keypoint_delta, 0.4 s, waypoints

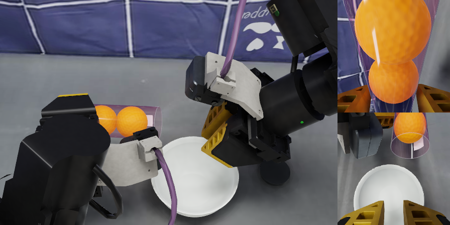R 50 466 297, -71 71 3, 7 2 100, 15. L -104 473 328, 1 39 92, 8 92 -39, 41. Camera 583, 0 81 59, 100 0 0

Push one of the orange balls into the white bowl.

R485513502500499504499499495 L499502500497463515506538483
